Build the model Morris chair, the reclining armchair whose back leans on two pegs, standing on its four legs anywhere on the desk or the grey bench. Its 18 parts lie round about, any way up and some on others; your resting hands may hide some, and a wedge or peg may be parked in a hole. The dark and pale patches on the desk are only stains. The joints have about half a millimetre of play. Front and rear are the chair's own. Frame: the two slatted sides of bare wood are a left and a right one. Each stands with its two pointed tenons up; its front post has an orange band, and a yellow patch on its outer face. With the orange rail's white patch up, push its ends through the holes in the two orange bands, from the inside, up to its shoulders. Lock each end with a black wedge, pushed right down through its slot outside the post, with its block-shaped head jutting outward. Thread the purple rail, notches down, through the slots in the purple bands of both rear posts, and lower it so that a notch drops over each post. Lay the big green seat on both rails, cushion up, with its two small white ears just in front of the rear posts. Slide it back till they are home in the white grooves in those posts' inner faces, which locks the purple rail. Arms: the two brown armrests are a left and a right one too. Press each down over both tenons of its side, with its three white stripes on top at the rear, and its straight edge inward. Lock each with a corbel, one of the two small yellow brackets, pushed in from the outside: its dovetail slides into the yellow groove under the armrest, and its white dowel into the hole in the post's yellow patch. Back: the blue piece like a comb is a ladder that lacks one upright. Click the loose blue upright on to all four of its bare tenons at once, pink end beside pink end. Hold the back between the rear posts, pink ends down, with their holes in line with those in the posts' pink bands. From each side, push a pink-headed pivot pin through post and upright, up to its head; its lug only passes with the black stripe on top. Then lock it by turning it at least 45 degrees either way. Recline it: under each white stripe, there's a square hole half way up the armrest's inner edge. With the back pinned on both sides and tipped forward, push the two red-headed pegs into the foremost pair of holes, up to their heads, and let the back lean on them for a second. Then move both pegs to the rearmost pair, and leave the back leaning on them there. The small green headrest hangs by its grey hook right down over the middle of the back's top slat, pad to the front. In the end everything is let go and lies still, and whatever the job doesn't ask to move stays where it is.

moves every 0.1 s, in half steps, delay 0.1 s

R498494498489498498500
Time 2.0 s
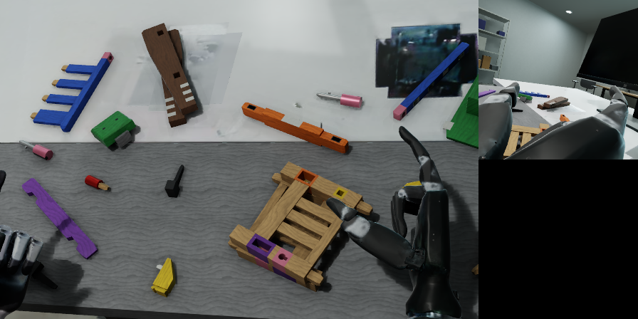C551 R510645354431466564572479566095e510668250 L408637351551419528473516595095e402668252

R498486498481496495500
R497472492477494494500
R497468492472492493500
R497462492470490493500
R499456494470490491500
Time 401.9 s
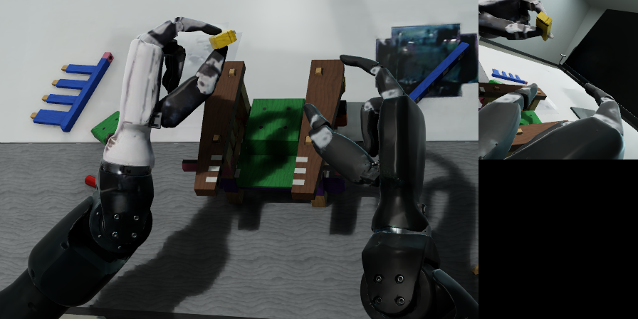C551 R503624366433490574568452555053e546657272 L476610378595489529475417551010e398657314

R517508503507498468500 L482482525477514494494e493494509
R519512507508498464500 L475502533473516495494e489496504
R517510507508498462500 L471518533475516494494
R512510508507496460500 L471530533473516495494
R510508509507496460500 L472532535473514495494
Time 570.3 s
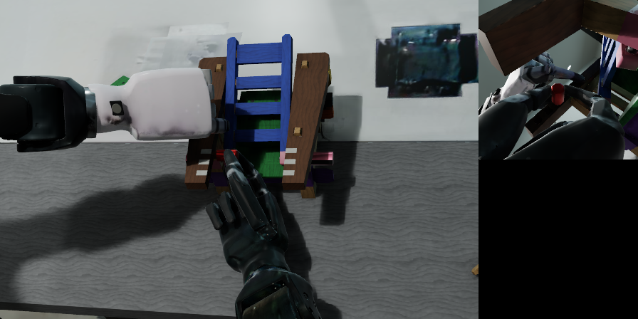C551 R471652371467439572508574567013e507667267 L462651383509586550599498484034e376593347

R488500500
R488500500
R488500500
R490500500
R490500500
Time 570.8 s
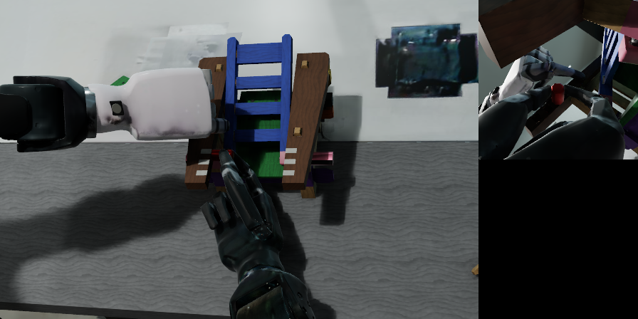C551 R470652371467439572508574567013e506667268 L462651383509586550599498484034e376593347

R492500499
R492500499
R489500498
R492500499
R492500499
R492500499
R496500499
R498498500500500500491
R498498500500500500522 L500500500500500500523
R498498500500500500522 L500500500500500500523
R498498500500500500512 L500500500500500500517
R502500500500500500505 L498500502500500500505
R504500499
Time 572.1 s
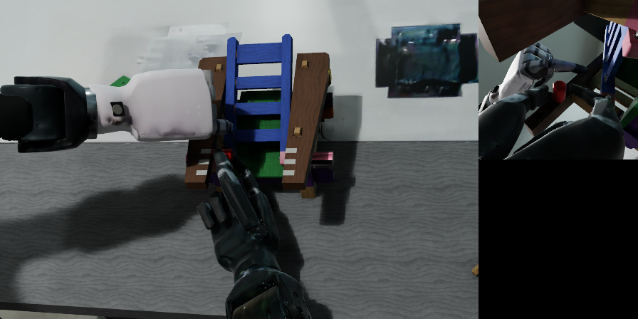C551 R469652371467438571508574567024e506667267 L462651383510586549599498484046e376593347

R504500501
R506500501
R517512479502500498500 L497482494
R525524459501500496500 L498466486500498498500
R539524443504500489500 L497462482495498495500
R545514433507498483500 L499464484493496493500
R540508447506498485500e532504440 L499474492495496495500
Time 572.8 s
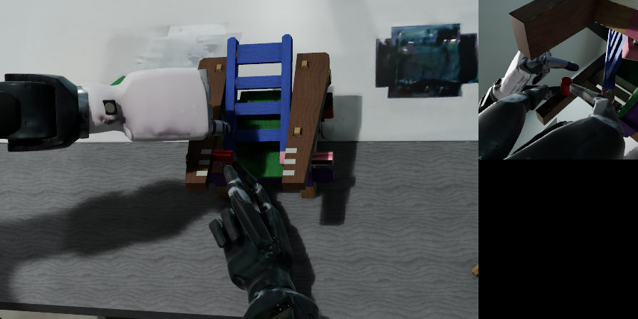C551 R473653364463438569511571570025e510668261 L462648379511588546599496484046e374591346

R540506447506500485500e528500438 L500480490492498491500
R545498442507502485500 L498482488488496488500
R542500446506502485500 L498486488488496490500
R543502446505502481500 L497486484484494487500
R546496439508502478500 L498482478479492483500
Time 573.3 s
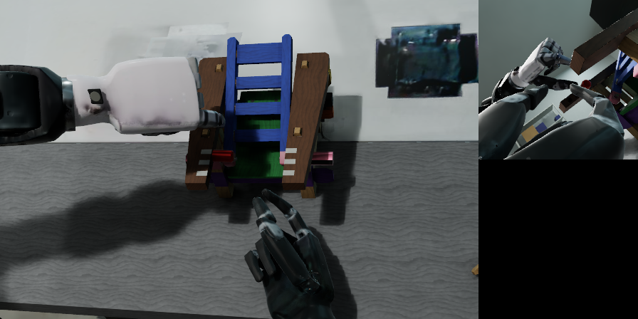C551 R482651352454439565520564575025e519667248 L462643376516591538598487488046e371590345

R535498453506502485500 L496486487486494488500
R537500455505502481500 L496486487484494487482
R546494448508502474500 L499484480477494484482
R543496452506502479500e534482448 L497486484484496487493
R541498454508504474500e531480446 L497484482481494485500
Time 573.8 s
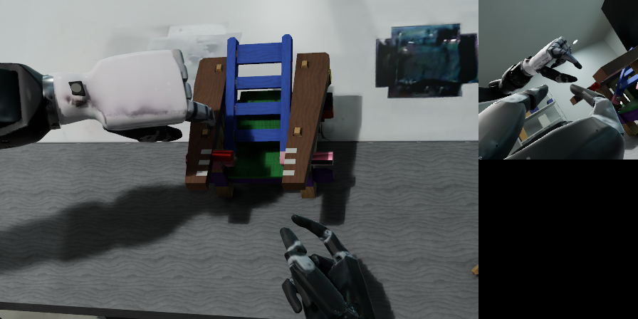C551 R490649340444443560531553579025e529664238 L462639371527594523596473496033e367591343

R542496450511504468500 L498482474474494480500
R544494450510502466500 L496480474472492478500e475524482
R545496456510502464500 L494482477472492478500e475526482
R538496463512500463500 L496484474470492479500
R533498470512498465500 L496486474470494479500
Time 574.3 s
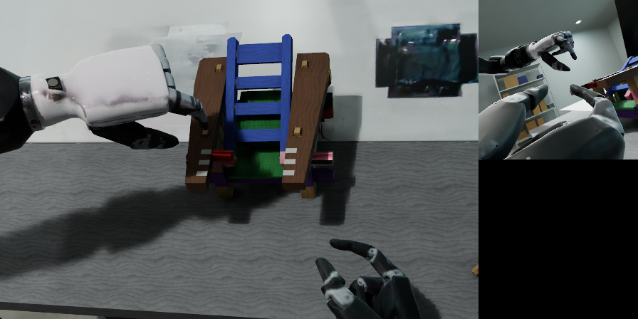C551 R499647330431455556545534582025e539659228 L462634365542591503590458510033e362594340

R529500479510498466500e531476478 L496484476472494478500
R528500483510498464500e527480481 L496486478470492479500
R524500488512496463500 L496486478470494479500
R523500490512494463500 L497488480470494479500
R519500495514494465500 L497490480470494481500
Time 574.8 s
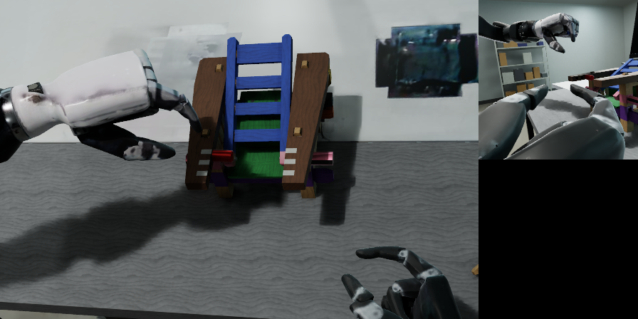C551 R505646326418473550550510586025e547653224 L463629359559579483580446527033e358598336

R518500497514494465500e525486502 L499490480470494481500
R516500499514492465500e523488506 L499490480470494479500
R516498501515492467500 L497490482470494479500
R517498503514492465500 L499494482470496479500
R515496506514492465500 L501494482470496479500e493540483
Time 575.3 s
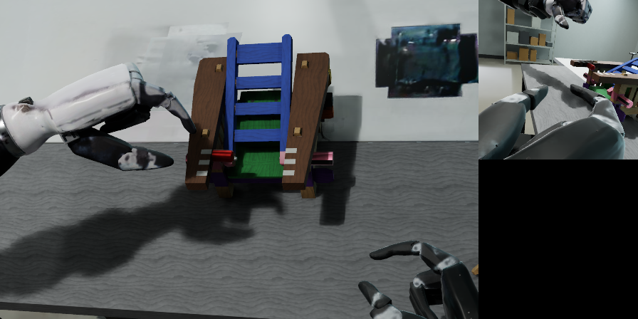C551 R508646325410494543544485589025e554650226 L463625354574560468567442546033e356604333

R515496506516490465500 L501496482468496479500e495542481
R515496504516490465500 L501496482468496479500
R515498506514490465500e525486514 L499496484468496479500
R515496506514488465500e523486516 L501496484468498479500
R515494506515490467500 L502498486468498479500
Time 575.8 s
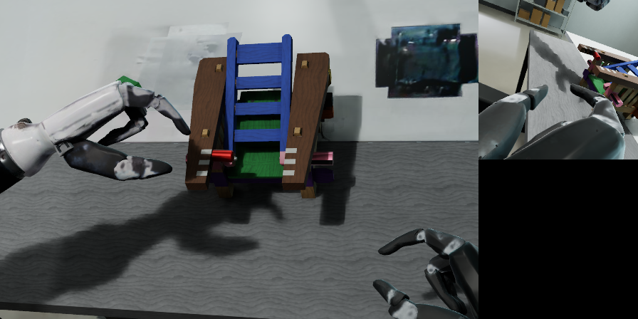C551 R511646326408517536528463589025e561646230 L463623350584535458555446564033e355612330

R513496506515490467500 L502496486470496479500
R513496506514488465500 L502498486470496479500e502550475
R513496506514488465500 L502498486468498479500e503554473
R513494506514488465500 L502500486466498479500
R513496506512488465500 L502500486468498479500
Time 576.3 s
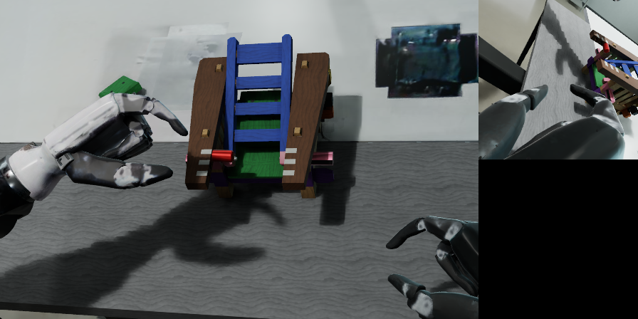C551 R513646327414540532507447585025e567641234 L463621348589506455543456579033e355621325

R513494506512488463500 L502500487468498479500
R513494506512486463500 L502500487468498479500e511556468
R513494504512486465500 L502500487468500479500e514562463
R513494506512486465500e539454528 L502502487468500477500
R511494504510488464500e539450528 L502506489468498479500
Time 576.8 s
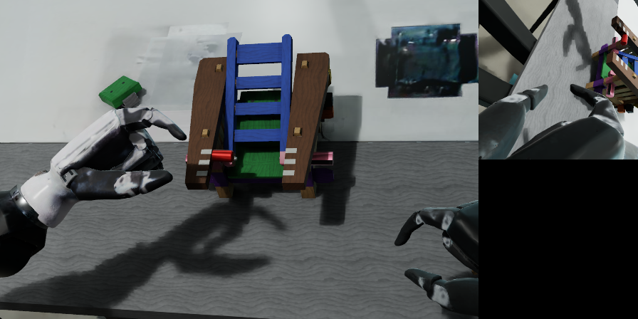C551 R516646329426561529482441579025e574635239 L464619345588478458536472589033e357632319

R511496502510486462500 L502502489468498479500
R513496504510486464500 L503500491468500477500e521556458
R513496506510488464500 L503500491468500477500e524562451
R513496504510488464500e529450526 L503504491466500477500
R511496504510490464500e529448527 L502506489468500479500
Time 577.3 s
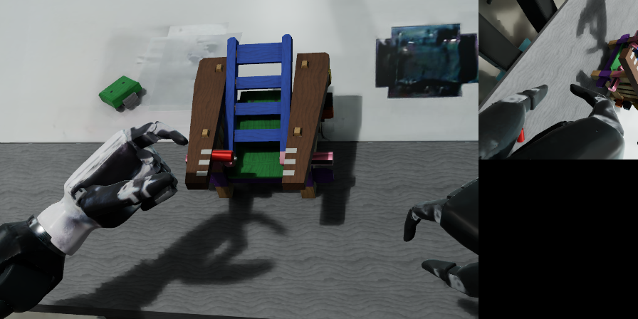C551 R518646330446579528456445571025e581626245 L464619344582451469532492595033e362643311

R515496506510490462500 L505504491470500479500e528550453
R515494506510490462500 L503502491468500477500e533552446
R515494507510492462500 L503504491468502477500
R514494508510494464500 L503504491468502479500
R514494508510496464500e515464526 L503502493468502479500e534540450
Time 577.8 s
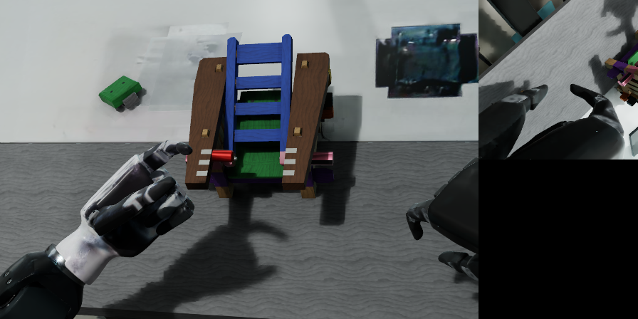C551 R521647331472590532435457563025e586618251 L465619343571431484533512594033e368653302

R515496507508496464500e513466526 L503500493470502477500e539542445
R517494507508498462500 L501504494468500477500
R516494509508502462500 L503506493468502477500
R515494507506504464500 L503504495468502477500
R516494509506506466500 L504504497470502479500e540528451
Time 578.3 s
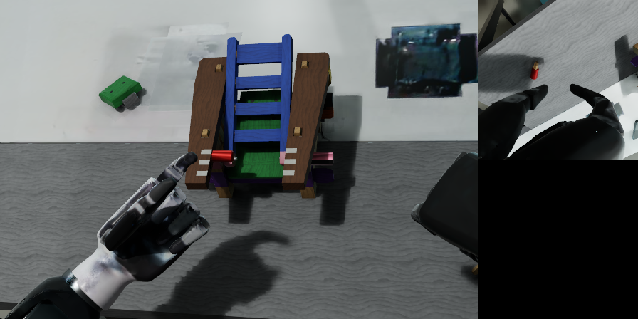C551 R526648333503593537424478562025e587613257 L466620342556417504539531587033e375661292

R520498509505512469500 L503504495470502479500e542528446
R520502509503516471500 L502506498468502477500
R517522517495524483500 L502506498468504477500
R513540526489528494500 L502506498470502479500
R504558526487522506500 L502504498474502480500e537516457
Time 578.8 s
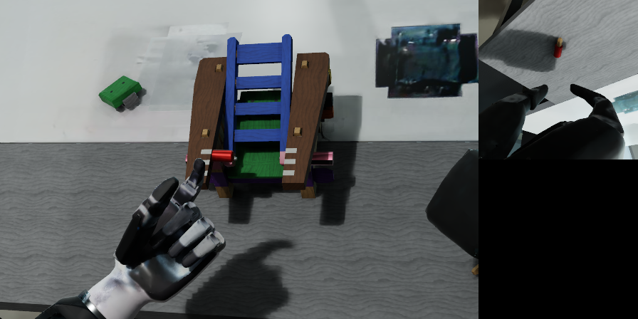C551 R533651335532589533432497574025e585617264 L466621342541412526549545575033e384666283

R499568520488516514500 L502504498477502482500e537514457
R502566512488514514500 L500504500479502483500
R507562503490510510500 L502506500479502485500
R506552501493504507500e485534482 L502504500482502487500
R506546497495504505500e487530482 L502502498484502487500
